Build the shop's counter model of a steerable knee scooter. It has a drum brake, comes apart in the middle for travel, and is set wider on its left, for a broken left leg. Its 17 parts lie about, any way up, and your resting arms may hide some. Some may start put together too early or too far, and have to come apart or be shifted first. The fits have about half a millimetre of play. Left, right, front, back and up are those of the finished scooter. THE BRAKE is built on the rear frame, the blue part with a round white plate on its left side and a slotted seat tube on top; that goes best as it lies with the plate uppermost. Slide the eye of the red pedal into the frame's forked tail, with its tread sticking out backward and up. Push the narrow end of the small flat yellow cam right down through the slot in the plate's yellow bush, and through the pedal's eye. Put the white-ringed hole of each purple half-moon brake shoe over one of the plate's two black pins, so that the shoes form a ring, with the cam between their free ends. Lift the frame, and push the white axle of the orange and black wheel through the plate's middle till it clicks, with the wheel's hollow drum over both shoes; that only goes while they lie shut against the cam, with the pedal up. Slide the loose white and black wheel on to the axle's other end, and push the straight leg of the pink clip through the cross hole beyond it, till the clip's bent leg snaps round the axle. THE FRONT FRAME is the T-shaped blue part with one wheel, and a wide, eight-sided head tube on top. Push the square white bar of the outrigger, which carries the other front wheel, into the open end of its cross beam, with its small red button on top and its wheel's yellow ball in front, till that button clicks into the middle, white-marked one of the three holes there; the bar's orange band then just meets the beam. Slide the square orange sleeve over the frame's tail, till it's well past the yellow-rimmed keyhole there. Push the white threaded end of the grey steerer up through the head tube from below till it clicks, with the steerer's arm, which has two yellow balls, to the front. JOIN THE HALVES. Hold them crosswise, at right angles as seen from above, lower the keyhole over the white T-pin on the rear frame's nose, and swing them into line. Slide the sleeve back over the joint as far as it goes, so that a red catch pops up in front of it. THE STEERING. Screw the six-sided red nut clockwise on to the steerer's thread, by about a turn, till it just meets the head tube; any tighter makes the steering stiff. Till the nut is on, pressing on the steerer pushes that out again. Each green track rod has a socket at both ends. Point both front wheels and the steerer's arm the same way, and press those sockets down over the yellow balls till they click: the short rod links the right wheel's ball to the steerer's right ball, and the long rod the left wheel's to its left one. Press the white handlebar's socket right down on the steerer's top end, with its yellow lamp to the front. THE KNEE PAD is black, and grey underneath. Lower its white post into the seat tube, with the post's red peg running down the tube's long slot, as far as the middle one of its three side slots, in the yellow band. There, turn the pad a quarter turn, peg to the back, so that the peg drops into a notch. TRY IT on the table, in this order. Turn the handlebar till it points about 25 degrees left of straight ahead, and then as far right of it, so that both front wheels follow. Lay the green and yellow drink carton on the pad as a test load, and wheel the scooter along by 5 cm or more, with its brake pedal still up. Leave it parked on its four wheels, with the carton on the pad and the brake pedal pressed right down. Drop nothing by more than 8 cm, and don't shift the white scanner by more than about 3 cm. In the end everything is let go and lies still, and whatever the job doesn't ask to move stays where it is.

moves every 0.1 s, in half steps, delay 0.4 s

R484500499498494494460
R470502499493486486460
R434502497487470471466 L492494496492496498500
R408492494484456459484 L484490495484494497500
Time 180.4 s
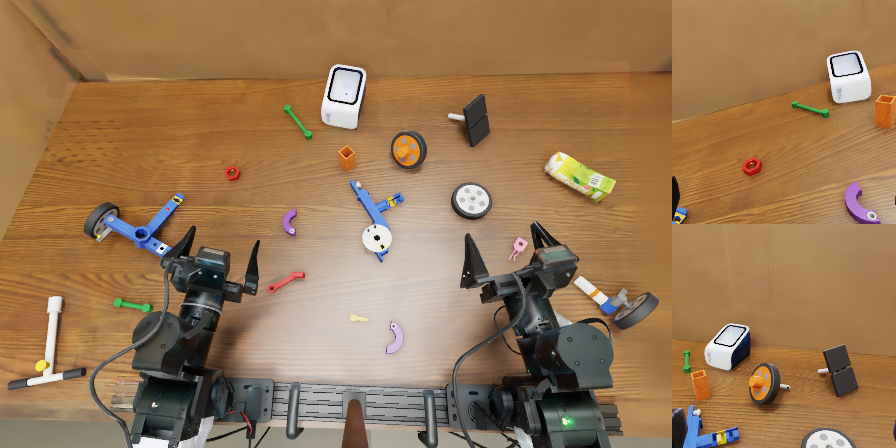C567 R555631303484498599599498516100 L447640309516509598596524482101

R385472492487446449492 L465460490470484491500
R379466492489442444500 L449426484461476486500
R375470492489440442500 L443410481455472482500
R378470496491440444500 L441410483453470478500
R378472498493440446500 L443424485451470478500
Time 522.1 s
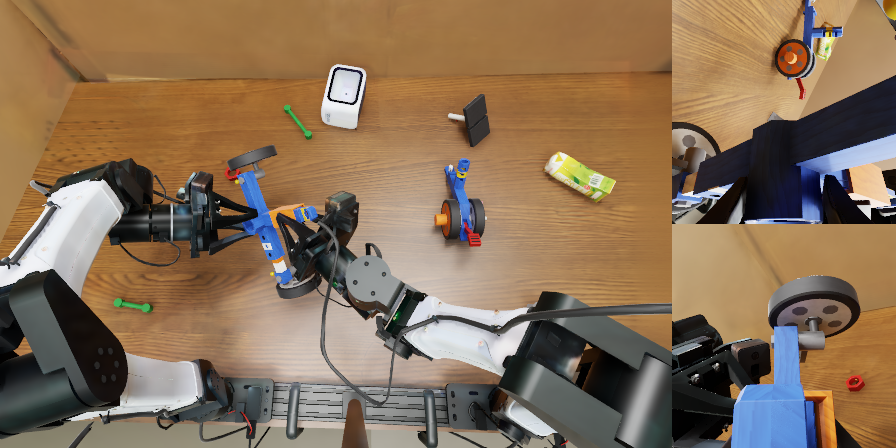C567 R473630312431498572561552560027 L461639312589542517532415541033

R493542480490490492490 L504502498
R495532486492492494490
R496520490496496496490 L502502500
R498510494498498498514 L500502500500502500490
R500502498500500500511
R500502498500498500508 L498504502
L484520503501500512490
L482528501497500518490
R504500498 L482530499497500518490
R508496498 L484528497495502518490
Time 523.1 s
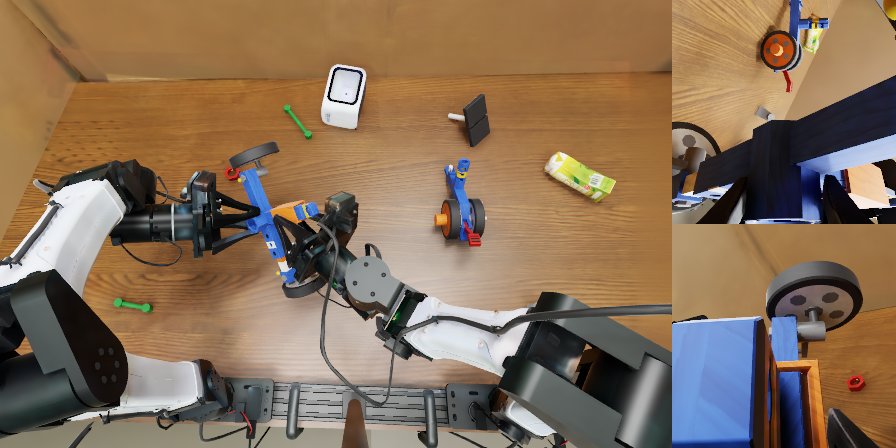C567 R473630312430498572561552560038 L463636312592534517525412540033

R512492495 L486526497495502516490
R514488491 L488522497495502514490
R514484491 L490516498496500510490
R516486491 L492510500498500506490
R518492491 L494506502
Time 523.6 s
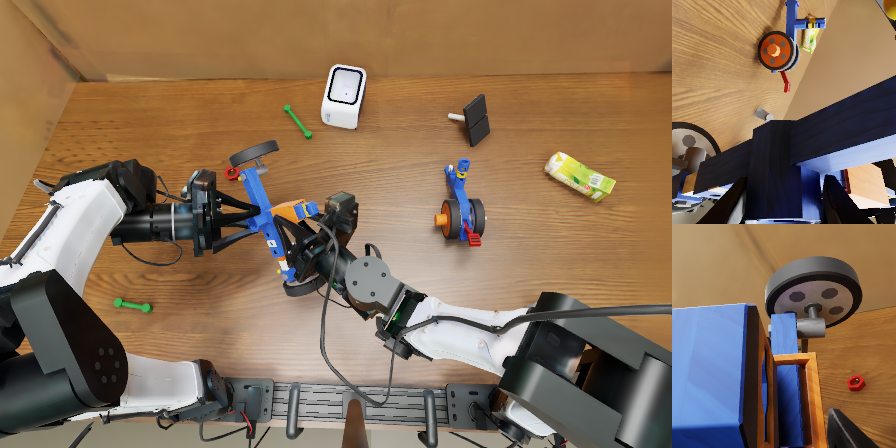C567 R473631312430499572561552560038 L463637311591537516528413540033

R518496491
R516500493
R514504493
R514504493
R514504493
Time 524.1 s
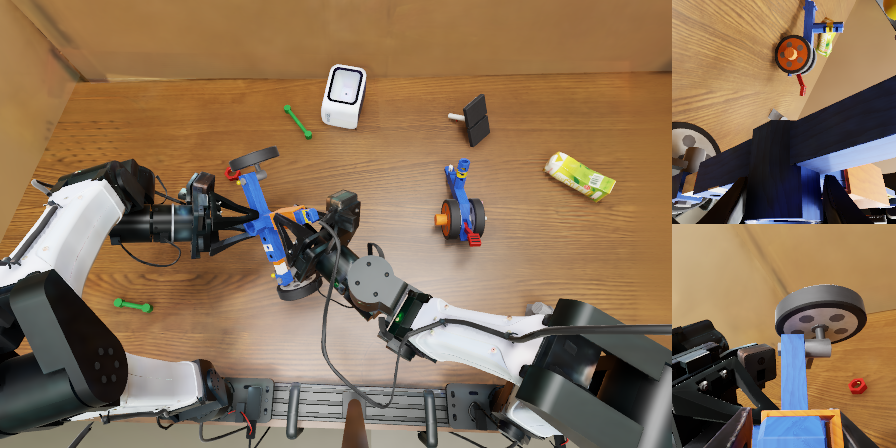C567 R474627311431498572560552560038 L461639311590542515533415541033

R514504493
R510502496
R504504498
hold
hold
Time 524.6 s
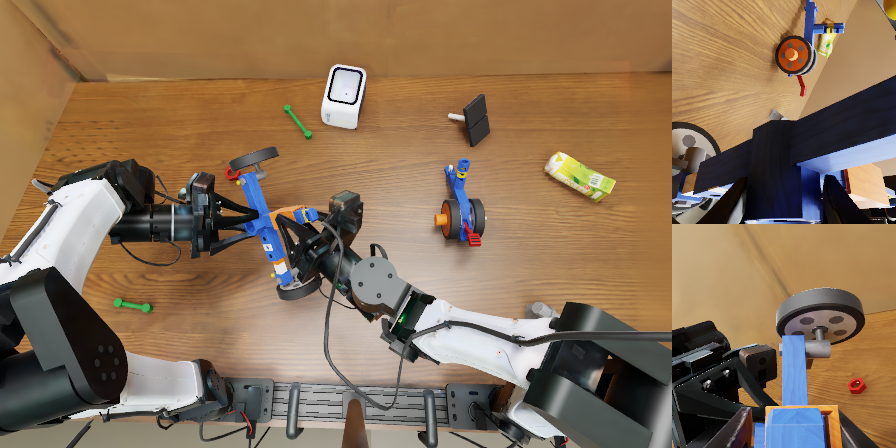C567 R475628311430498572560552560038 L461639311590542515532415541033

hold
hold
hold
hold
R502500502500500500471
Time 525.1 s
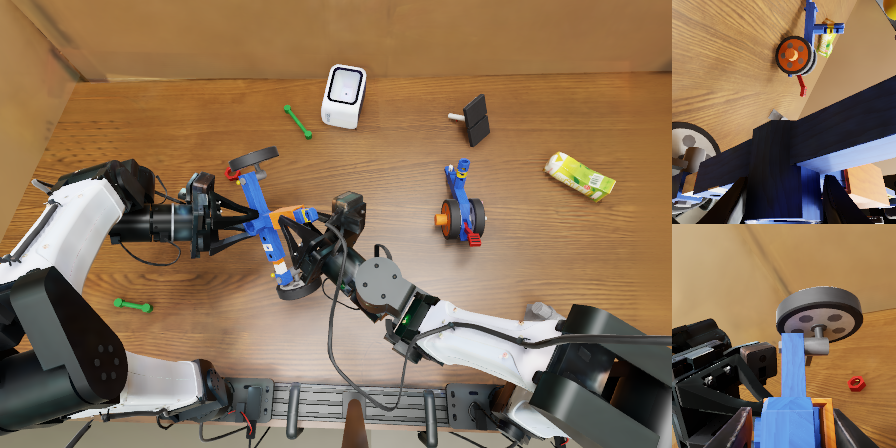C567 R475628310430498571560552561038 L461639311590542515532415541033

R502500500500500500471
R498498496500500500482
R498498498500500500482
R498496498500500500482
hold
hold
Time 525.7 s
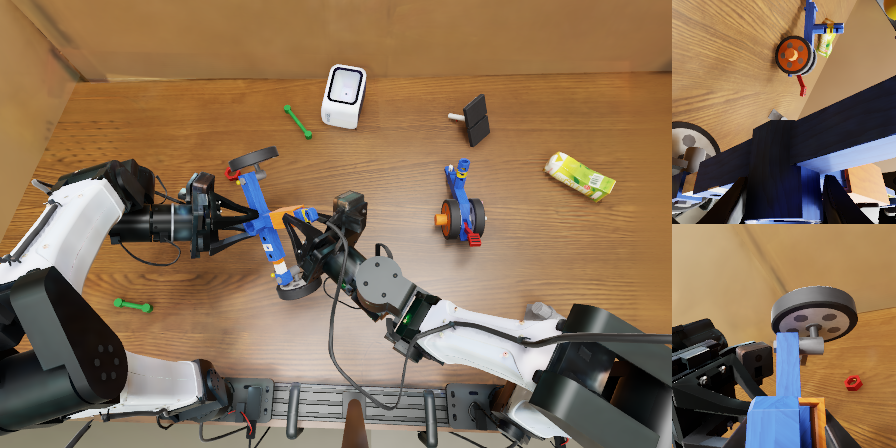C567 R476628311430499572561552560027 L461639311590541515532415541033

hold
hold
R498500500 L502496500
R498504498498498498490 L504494500
R498508498 L504494502500500496490
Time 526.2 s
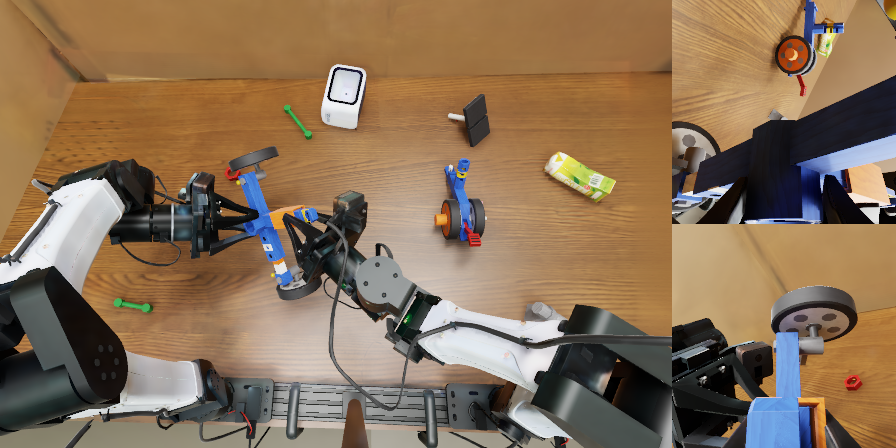C567 R476628311430499572561552560027 L461639311590541515532415541033

R498508496498496496490 L506492502
R498512496496496496490 L506490502
R498514496496496496490 L506488502502500494490
R492518496498494496490 L506490504
R488522497498494496490 L506490504
R484524497496494496490 L506490504
R482526499496494496490 L504490504
R482526499496496490490 L504490504
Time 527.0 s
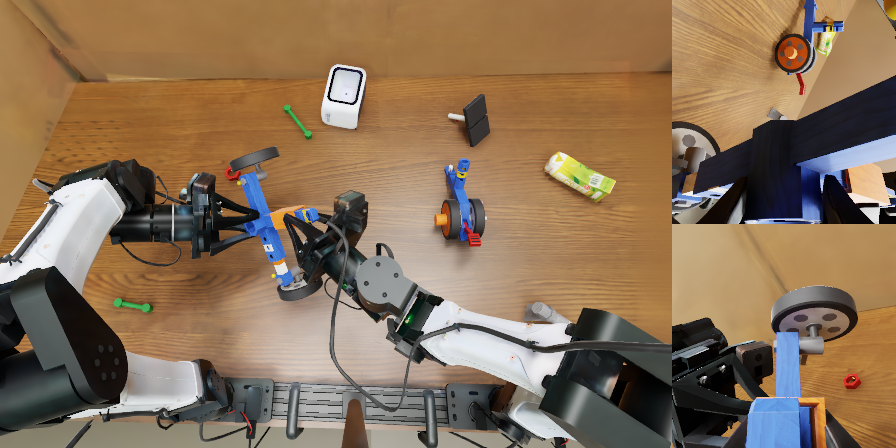C567 R476628311430500572561552560027 L462639311590541515532415541033

R482524501493496482490 L504490504
R484522501496496490490 L504490504
R488520499500496502490 L504488502
R488530497500494508490 L502492502
R490534494501494512490 L504496498
R490532492496496506490 L504494496
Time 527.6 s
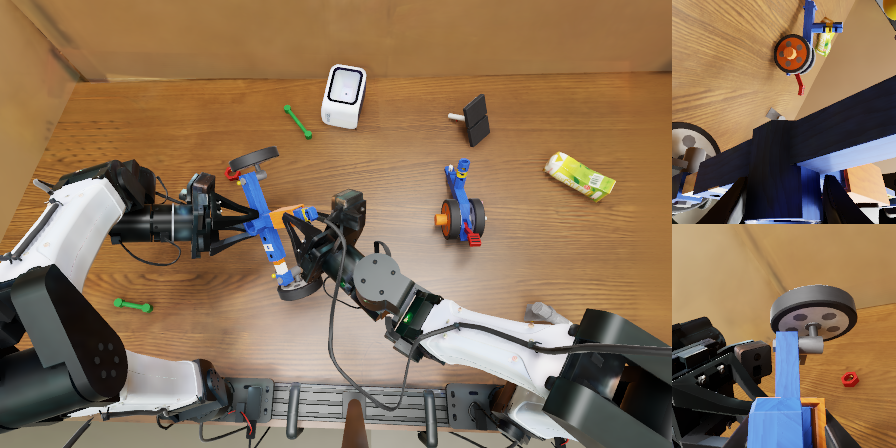C567 R476628311430502572562551559026 L462639311590540515531415542033

R490528494494500498490 L506492496498498494490
R490522492494502492490 L506490498498496494490
R488522493496506490490 L506490498498496494490
R488520495492498490490 L506490498498496494490
R488522497490490492490 L504492498496496494490
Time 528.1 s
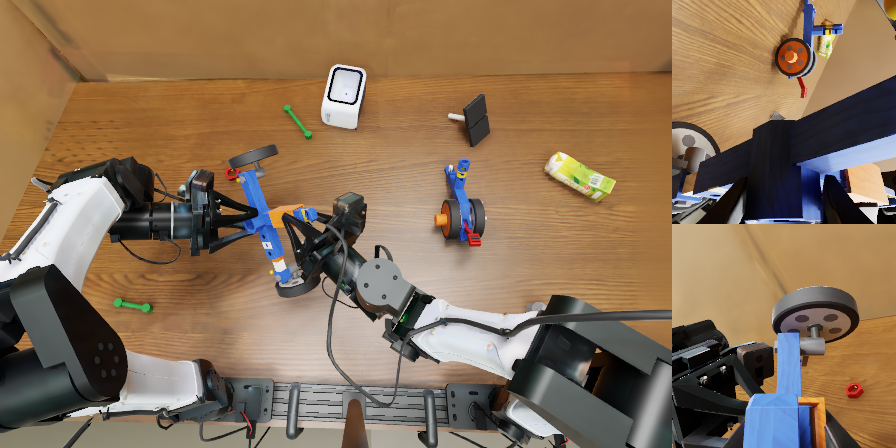C567 R476629311431495572560551562026 L461639312590542516533414539033

R488522499486484495490 L504494498496496494490
R486526501482478497490 L502494500
R484526495486484495490 L502496500
R482528493490490490490 L500496500
R484528491492496490490 L500498500506502500490
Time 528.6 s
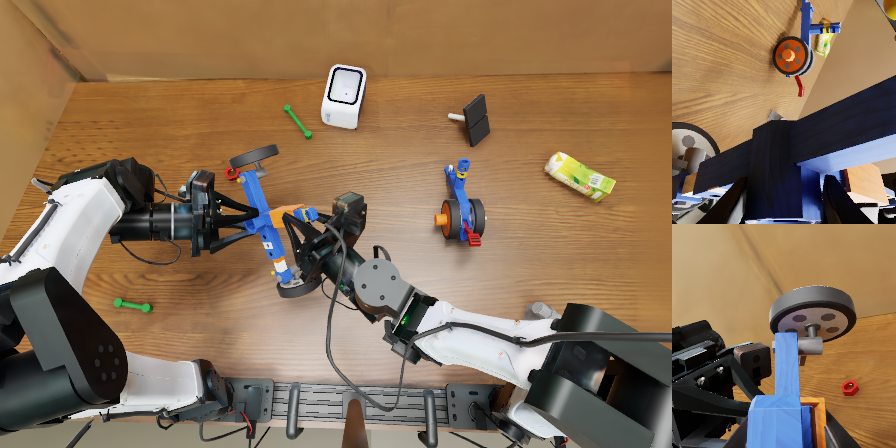C567 R476628311431498572562551560026 L462639312590541516532414540033

R486530493496500490490 L500498502508502502490
R486532493496500496490 L500500500506502502490
R488534493496498500490
R488538495496496504490
R490542492494496506490 L500504498
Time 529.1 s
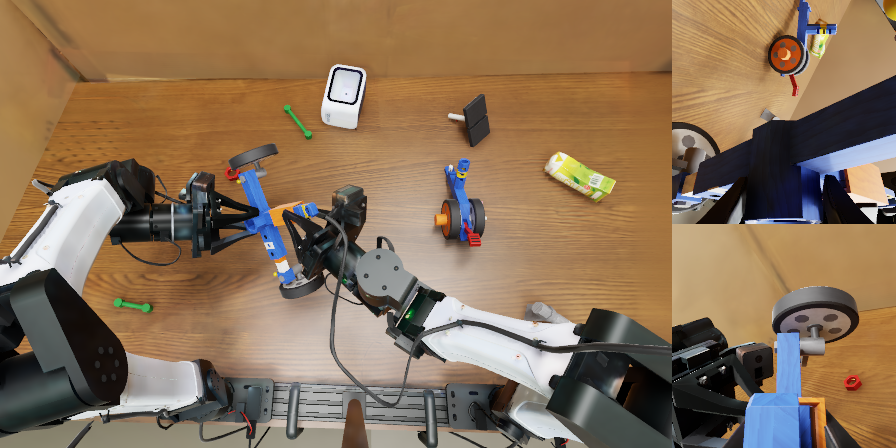C567 R476627312429501571561551560026 L462638312591539516529414543033

R488540493490496500490 L502504498
R488536495486496495490
R488532495486496495490
R488530495488496495490
R488530497490498496490 L498504500
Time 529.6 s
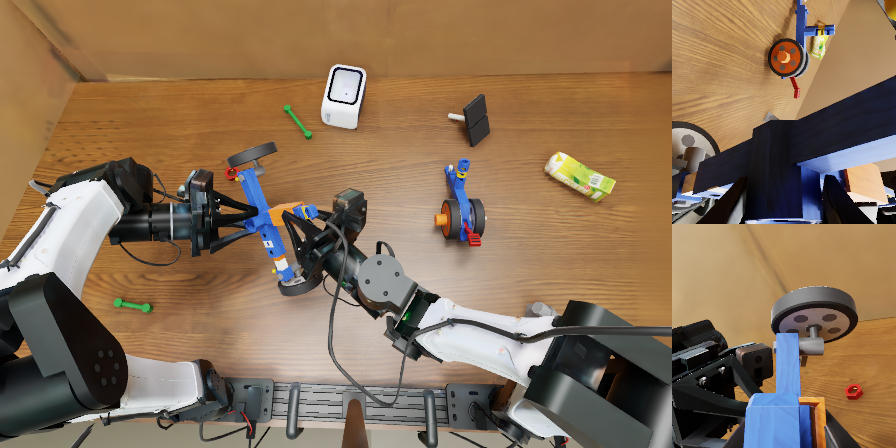C567 R476627312430496571560550562026 L461638312590540517531413539033

R490526498490498498490 L496508500498500502490
R492524500492500498490 L496510500
R492520500492500500490 L494512500496500504490
R492520500492500498490 L494512500496500504490
R492520500492498498490 L494512500496500504490
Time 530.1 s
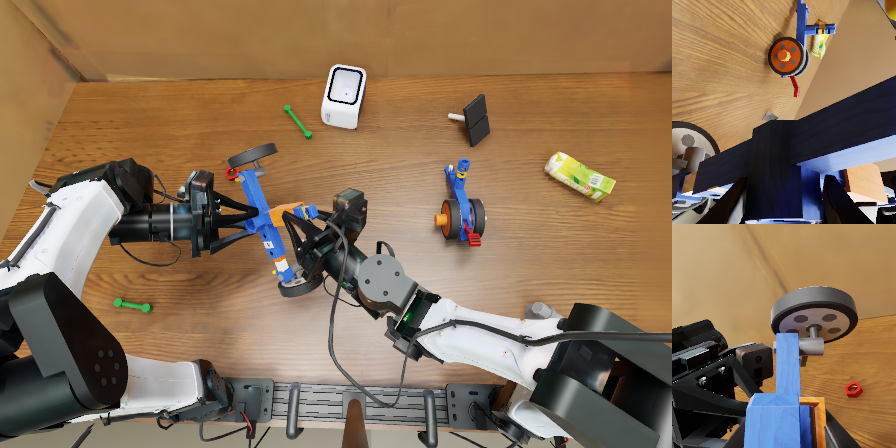C567 R476627311430497571561550562026 L462638312590540517530414540033

R490520498492498498490 L494512500
R490520498492498498490 L494512500
R492520500492500500490 L494512500
R492520500492500500490 L494512500
R492520500492498498490 L494512500
R492518500494498498490 L494510500
R492514498 L496506500
R494510500
R496506498
R498506498
R498506498
R498504498
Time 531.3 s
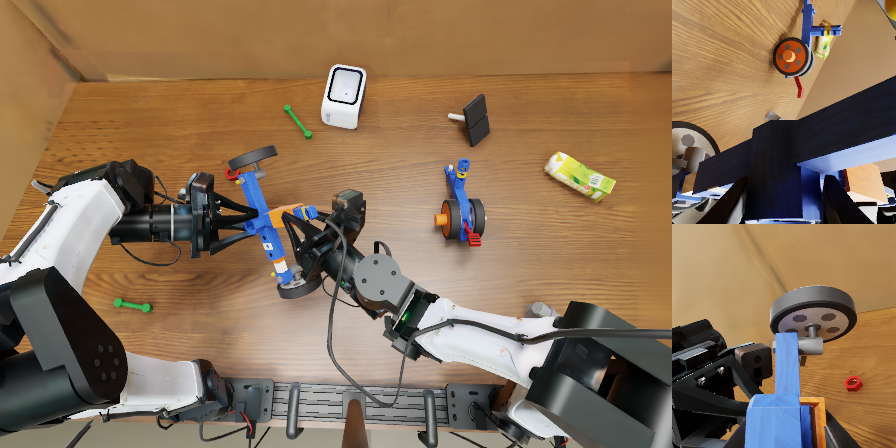C567 R475629312430499572560553560026 L461639311590541516531415542033

R500504500500500498527
R502502500498500498527
R506512494498500496519
R511504487502500500500 L496512496498504510490
R519500483 L496514494499504512490
R527496483 L494514494499504512490
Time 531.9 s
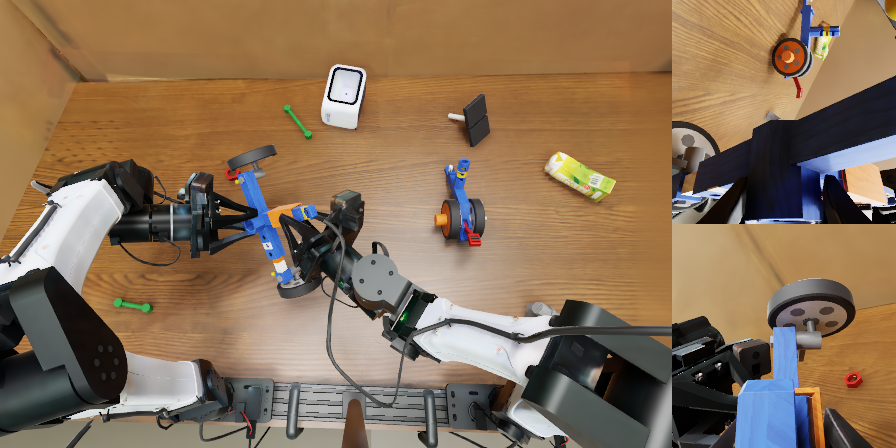C567 R475633311430504571562553558052 L461638312591538518528413541033

R537480478506502504500 L496512496498502510490
R543464472508502508500 L496508496498502506490
R539452476511502512500 L498504498
R535452480511504512500
R533458484508504510500
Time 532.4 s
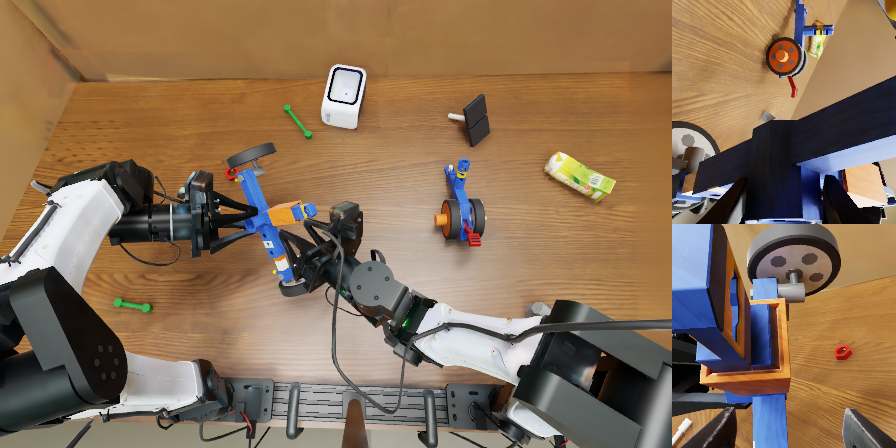C567 R476638308429510570563552557052 L461639312590540517530414541033

R533458486510506510500
R532458490510506510500
R530464493508508508500
R532462492508508508500
R532464492508508508500
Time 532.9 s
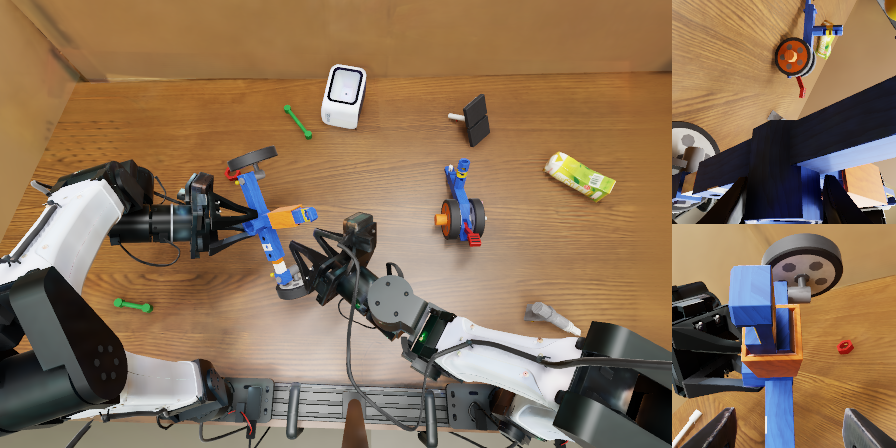C567 R481635303427506569561553559052 L461639311590541516532415541033

R532466494508508510500
R526470499508508508500
R524472503508508508500
R520470505508508508500
R520470505508508508500
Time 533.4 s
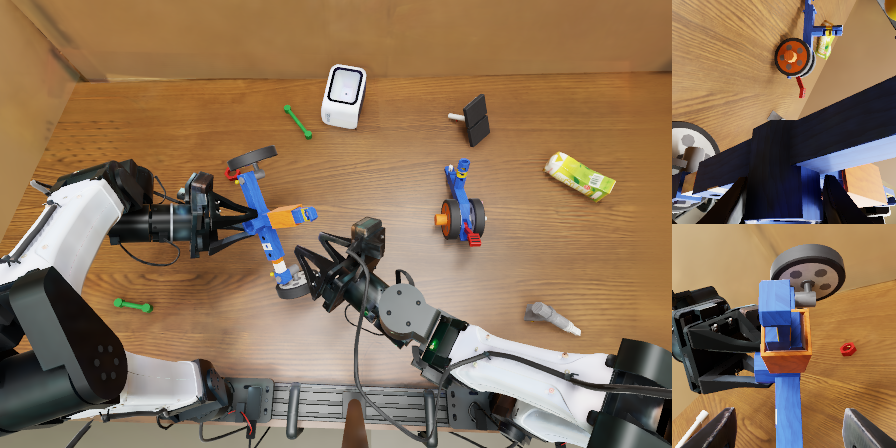C567 R483633300427505569560553560052 L461639311590541516532415541033

R520468505508508508500
R520470503508508508500
R516474503506506506500
R512488503504504502500
R506494504
R504500502
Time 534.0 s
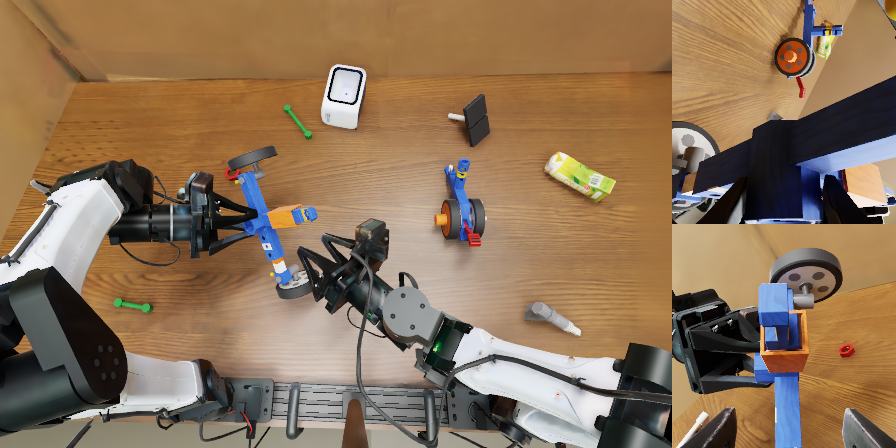C567 R484631300428503570560553560052 L461639311590541516532415541033

hold
hold
hold
hold
hold
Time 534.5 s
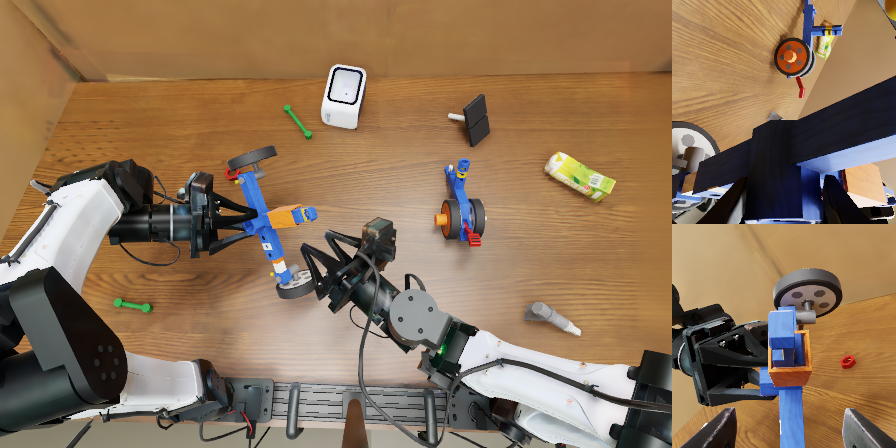C567 R485629300429500571560554560052 L461639311590541516532415541033

R512508497496500490505
R526514495491500482505
R557516487484502467500
R581518482478502453500
R593508479476502449500
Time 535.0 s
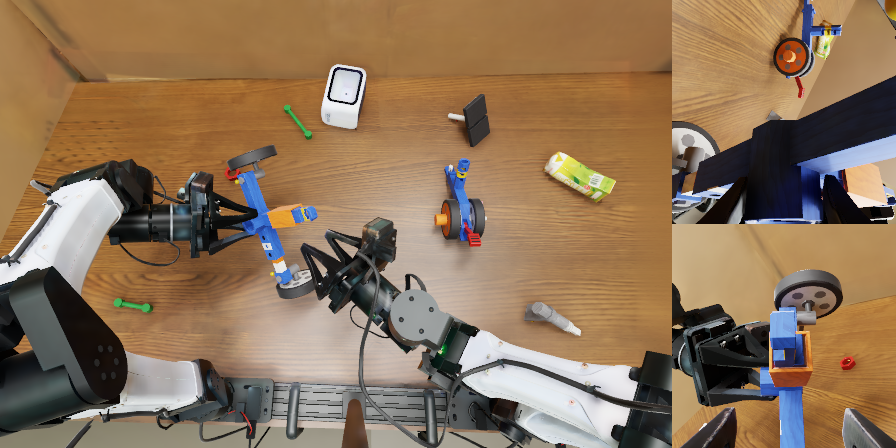C567 R486631300429504571562552559055 L461639311590541516532414541033

R585486482478500451500
R579478484480498449500
R581486484477498447500
R583494486477498443500
R586498488475498441500
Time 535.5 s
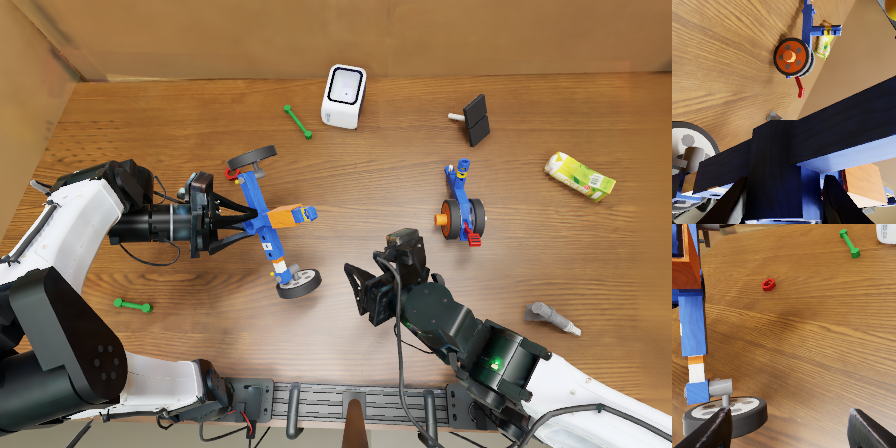C567 R507644294445550567584531545057 L461639311590541516532414541033

R586502490475498439500
R590508494475498437500
R596514495475500433500
R602514497477500431500
R604514499477500429500
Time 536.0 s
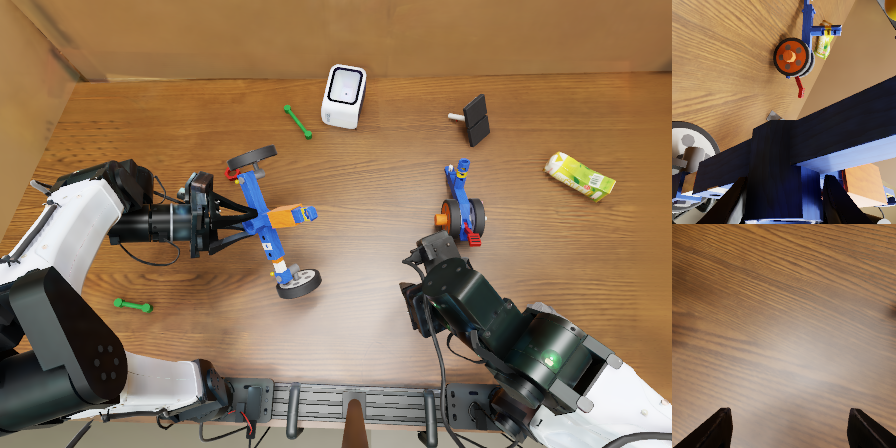C567 R530649287479584550592499540057 L461639311590541516532414541033

R608514499476500427500
R610516501476500425500
R614518498474502423500
R616528492474502427500
R616534488475500431500
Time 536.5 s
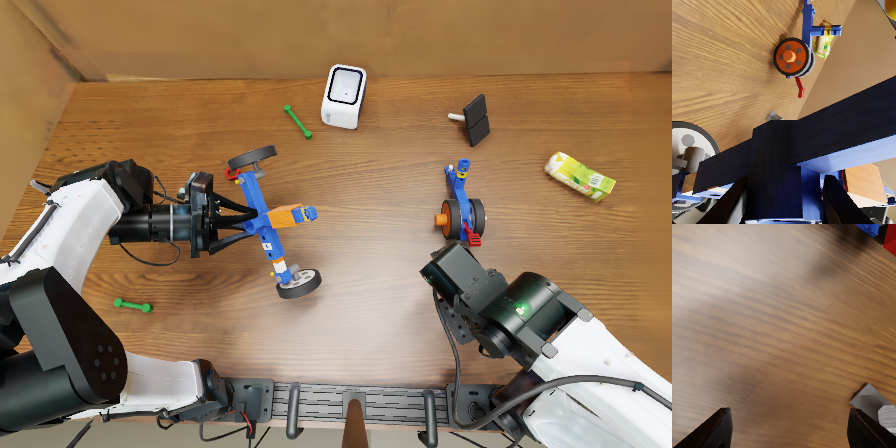C567 R553658280526593525582465545057 L461639311590541516532414541033

R590526496484498451500
R566520505492496466500
R538506508497496480500
R522500505497496486500
R510498506498498492500
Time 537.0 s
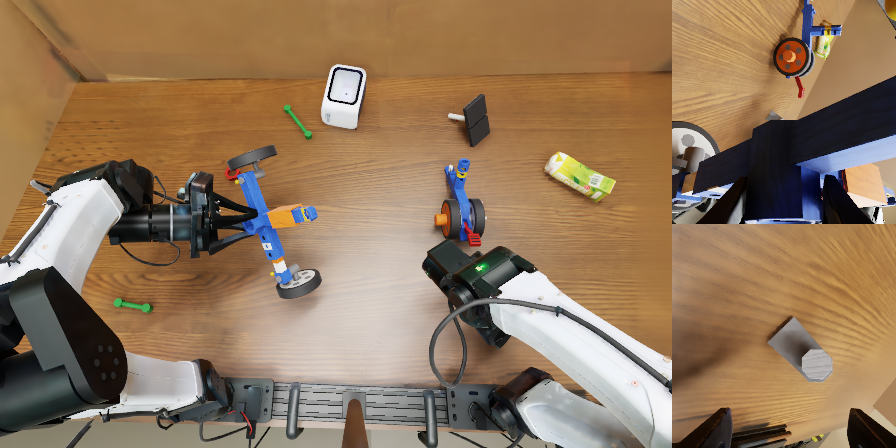C567 R574665277564577507563443552057 L461639311590541516532414541033

R508500504
R506500504
R506500504
R504500504
hold
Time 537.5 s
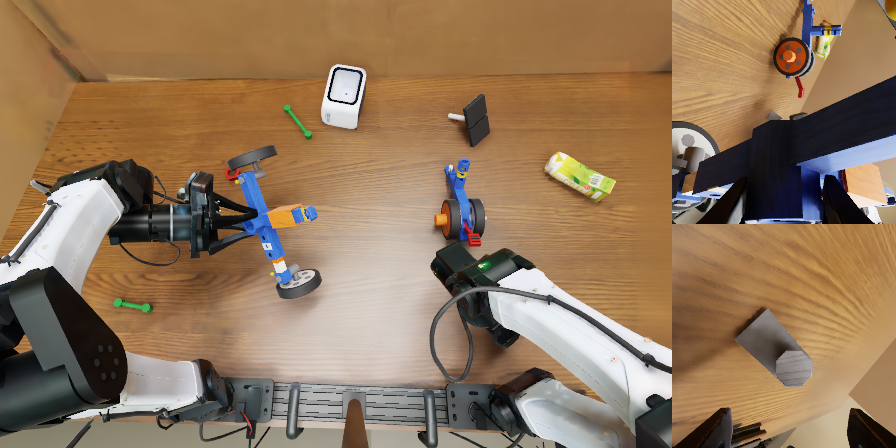C567 R578666278569572507558439554057 L461639311590541516532414541033

hold
hold
hold
R504506504502500500491
R510514504502500500491
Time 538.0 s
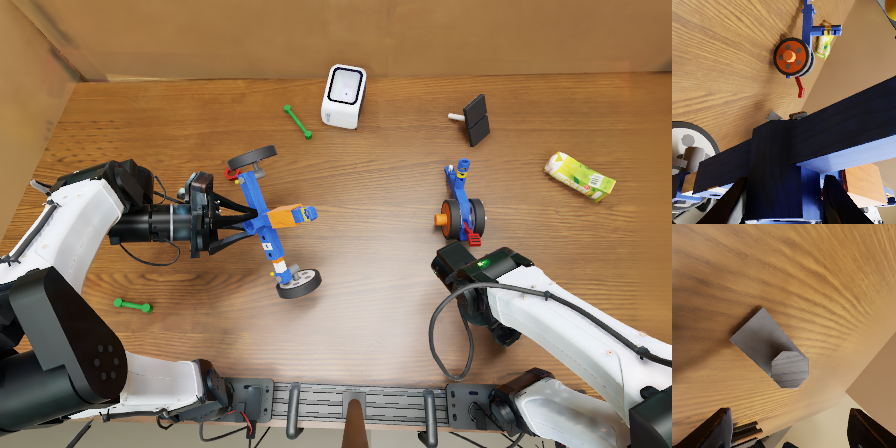C567 R579666278570571507557439555057 L461639311590541516532414541033

R518522501500500498495
R524524497
R524522497496496496500
R516514495494496496500
R514510493494496496500
R514512495
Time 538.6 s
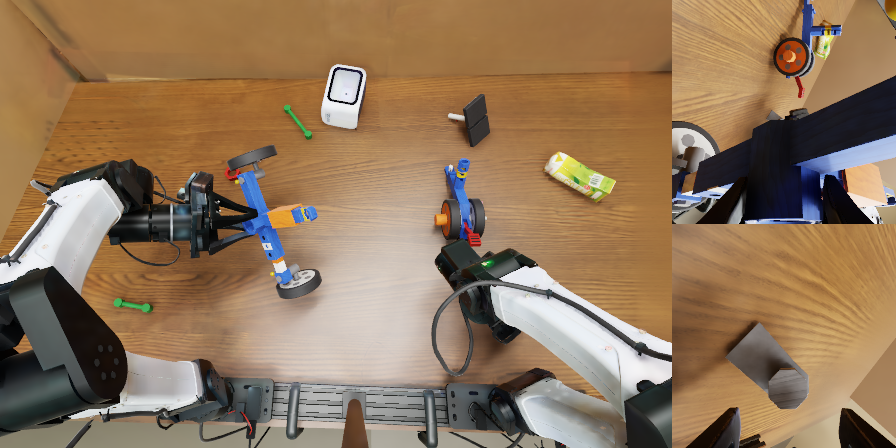C567 R580669280569571508559437551049 L461639311590541516532414541033

R516514495
R514512493494496498500
R512510493494496498500
R512510493494496498500
R508508496
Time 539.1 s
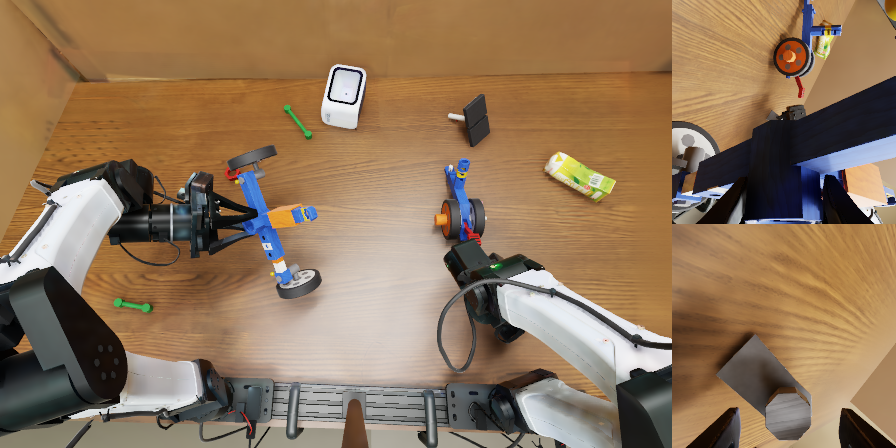C567 R583672281570571509558436551049 L461639311590541516532414541033

R506504494
R504502494
R502502494
R502502496
R500502496
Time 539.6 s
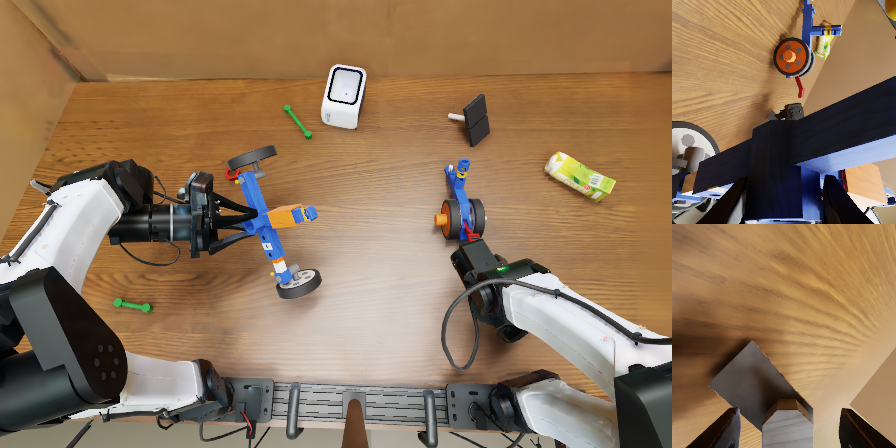C567 R585673281570571509557437553049 L461639311590541516532414541033

hold
hold
hold
hold
R500500500500500500460
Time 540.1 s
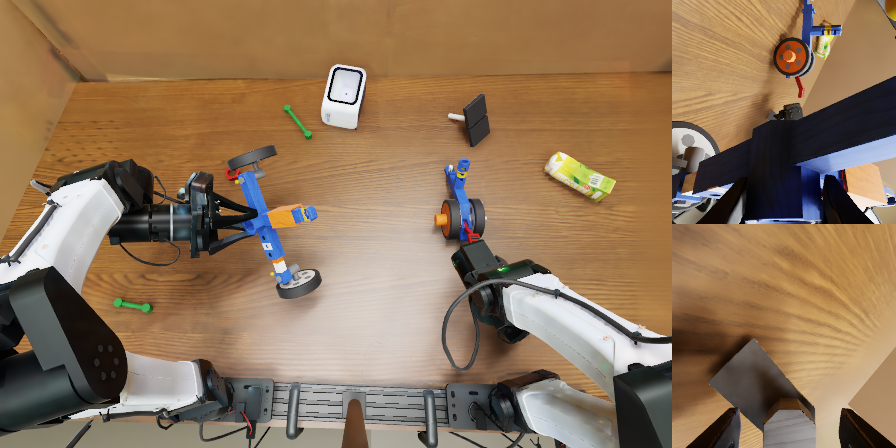C567 R585674280570571508556437554049 L461639311590541516532414541033

R500500500500500500460
R500500500500500500480
R500500500500500500485
R500500500500500500485
R500500500500500500485
hold
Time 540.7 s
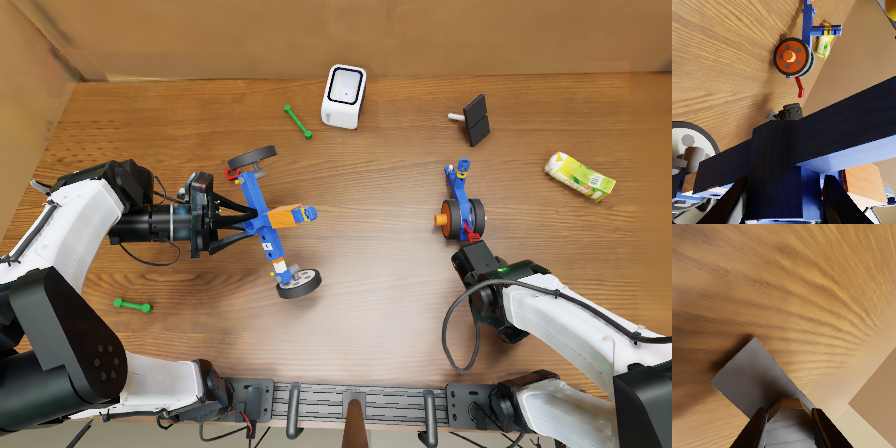C567 R586674280570571508556437554022 L461639311590541516532414541033

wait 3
R500482500 L506500496508504502490
R500464500 L512500491516508501490
R492428508504504506490 L527500477534518502490
R483398525511506514490 L540498464552528503490
R460404540514518533490 L552496449566534503490
R444426539513530551490 L555492445574538502490
R424454536507540572490 L555494443578540502490
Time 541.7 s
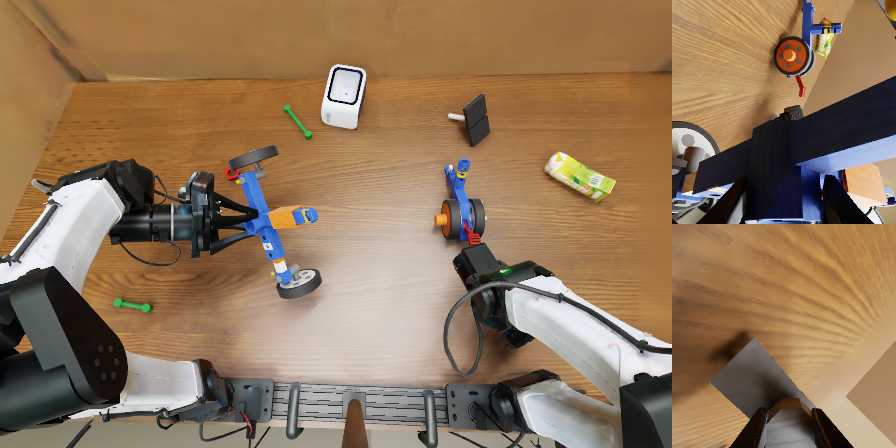C567 R586669276572570504555440557022 L462639311590541516533413535033

R409468532506546582490 L555494443578540502490
R399476531502548590490 L553496443578540500490
R391474529503550594490 L553496443576540500490
R387470531503550596490 L553498443576540500490
R383466534503550596490 L553498443576540500490
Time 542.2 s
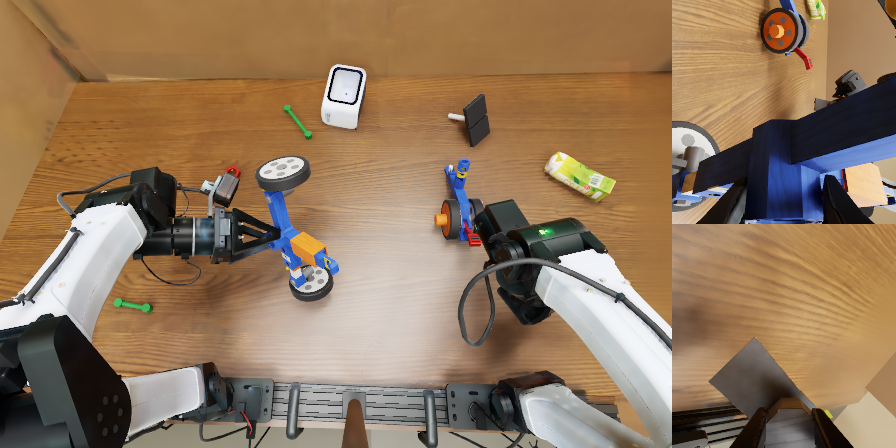C567 R579653283550586496579456544022 L472640303592538510539409484033

R382462538503550598490 L549500444570538501490
R382456540503552598490 L545502446566536501490
R382450540503552600490 L534506456550528502490
R382442542503552600490 L522510467536520504490
R384436544503552600490 L509514480520510505490
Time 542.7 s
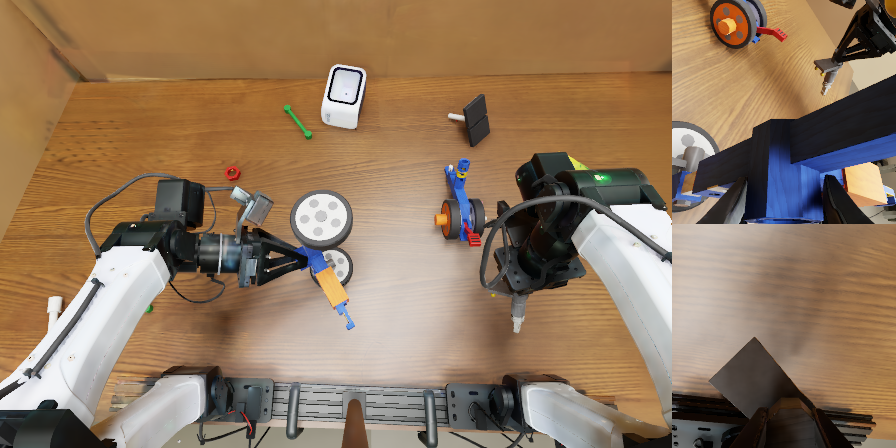C567 R563649287498599486599504515022 L484638294593536504528433431033

R384434546501552600490 L501514488512504505490
R388436541499552602490 L498514492508500504490
R390434537495554604490 L498512492506500504490
R395428529495550598490 L498512492
R397420519491546595490 L500512492
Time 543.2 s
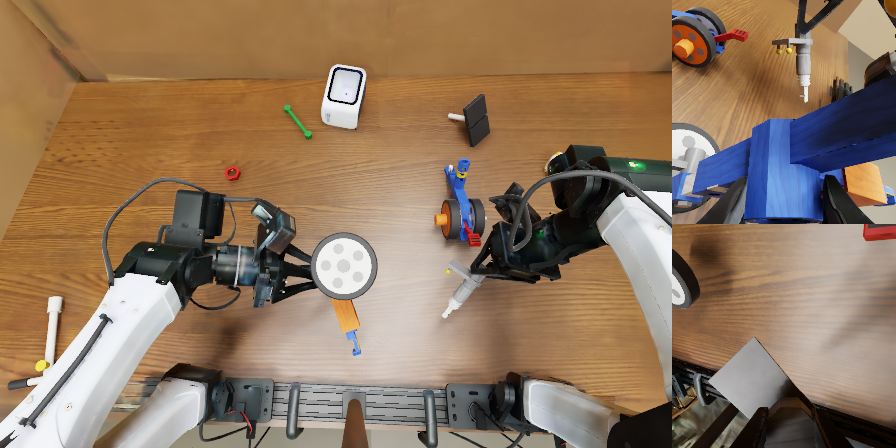C567 R546643292444583496582555486022 L489638289594535498517451415033

R412426498484530575490 L500510494
R427440476467516560490 L500506498
R455460474466506542490
R473472479471502529490
R483476483483498521490
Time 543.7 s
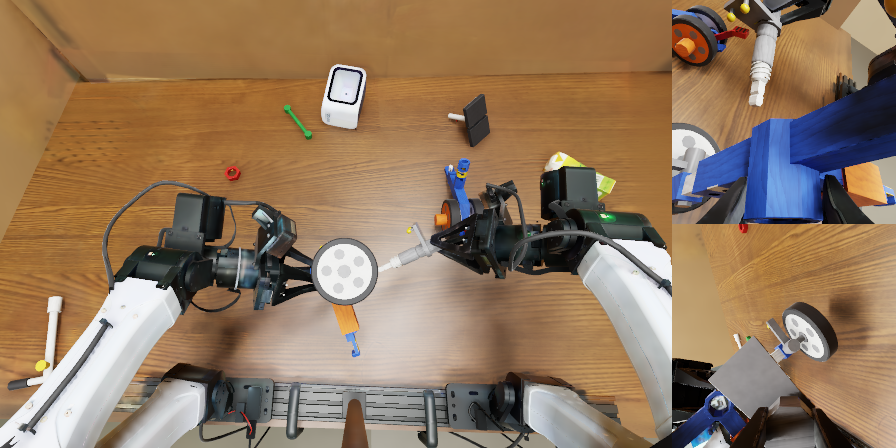C567 R529638301415546526541589478022 L489639289593536499517453413033

R485476487493496516490
R485476489499494514490
R487476489501494512490
R489480488500494510490
R494486492502494506490
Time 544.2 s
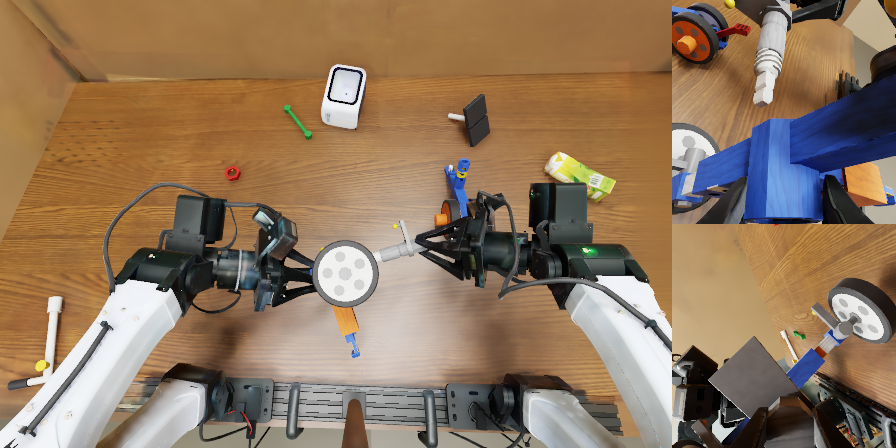C567 R525636300411538525527588462022 L489639289593537499518454413033

R496492496
R498496500
hold
hold
hold
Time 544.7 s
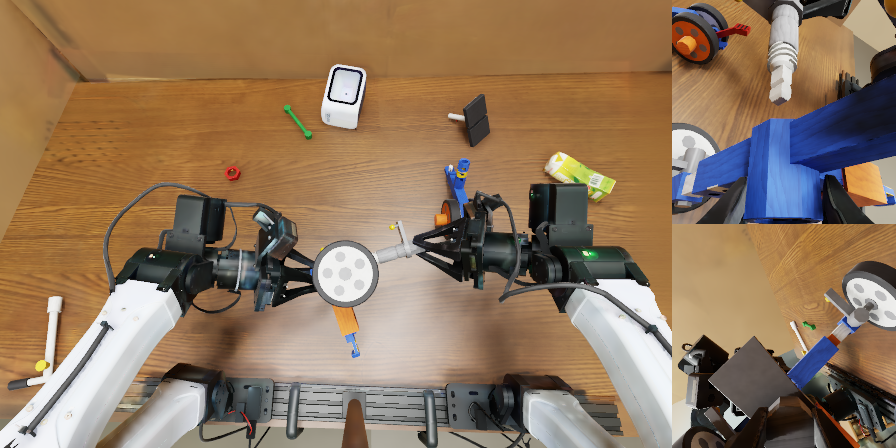C567 R523633298408533523523590462022 L489639289593537499518454413033

hold
R500498504
R500498504
R500496504
R502496504
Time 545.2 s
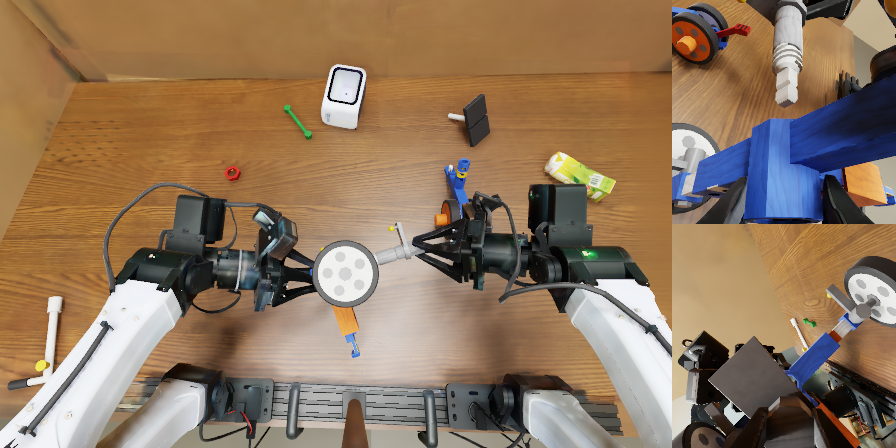C567 R523633298408533522524590463022 L489639289593537499518454413033

R502498504
hold
hold
hold
R496500502
R492500502500500498490
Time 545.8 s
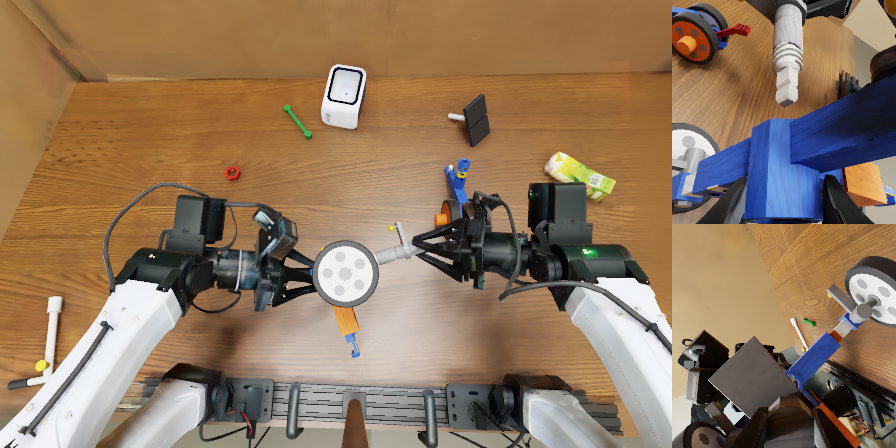C567 R523633298408533522524590463022 L489639289593537499518454413033

R486502499500500494490
R482504497498500494490
R484504499500500492490
R490504498498502494490
R490504498498504494490
R488502499
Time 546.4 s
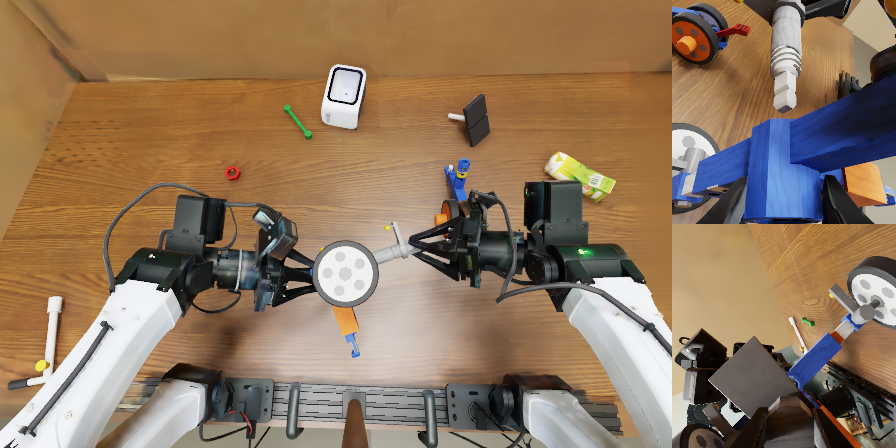C567 R521633298408534520526590466022 L489639289593537499518454413033

R490504496
R494508494496504498490
R496512492494504498490
R498514492494504498490
R500514492494504498490
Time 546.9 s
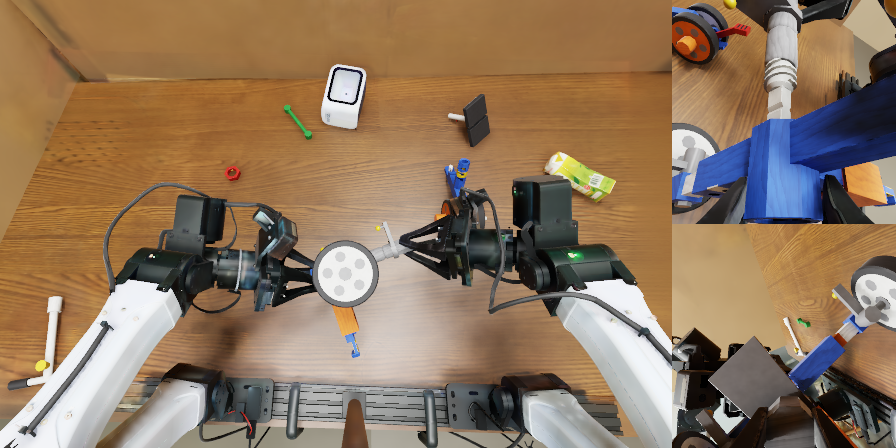C567 R518632298409536520529590468022 L489639289593537499518454413033

R502516490494502498490
R502516490494502498490
R502514490
R502514490
R502512494
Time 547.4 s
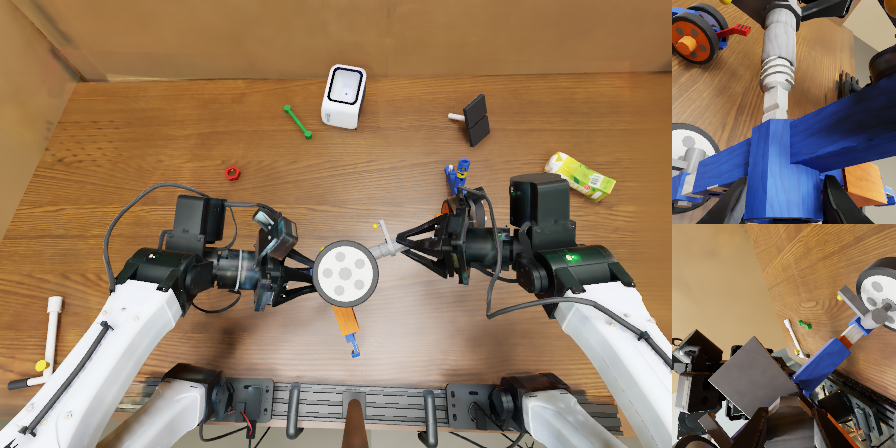C567 R517632299409537521529590467022 L489639289593537499518454413033

R502508496
R500504498
hold
hold
hold
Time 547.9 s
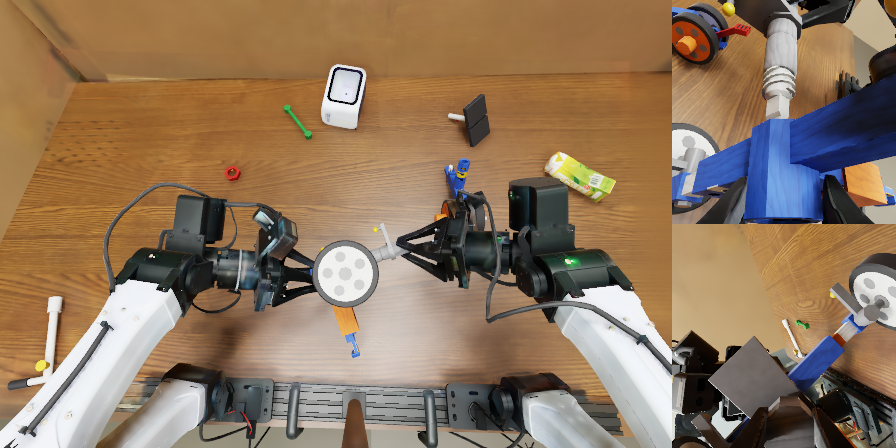C567 R517634298410538521529589465022 L489639289593537499518454413033

R502498500500498500490
R506496502500496500490
R504494504504492500490
R498488508506490500490
R492488508508492502490 L498496504
R488490507508494502490 L498496504
R490492506506496502490 L498496502
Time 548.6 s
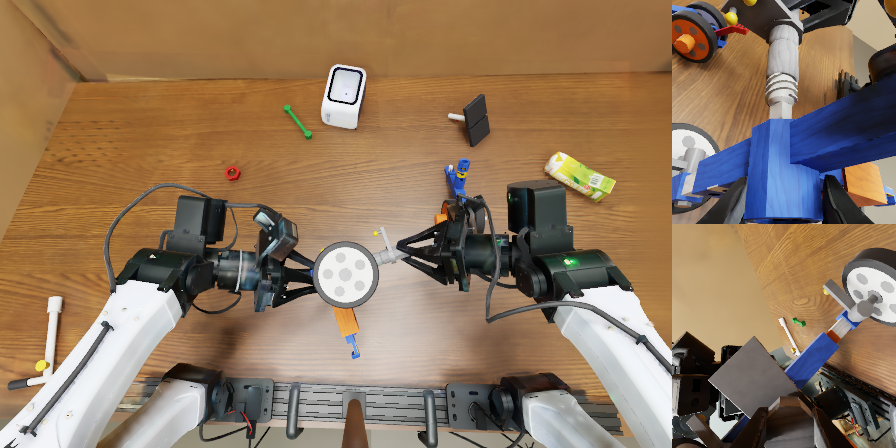C567 R518635297410539519530588463022 L489640288593537499518453413033

R492494502 L500496502
R496496504 L500496502
R496496504 L500496502
R498496504 L500496502
R498498504 L500496502
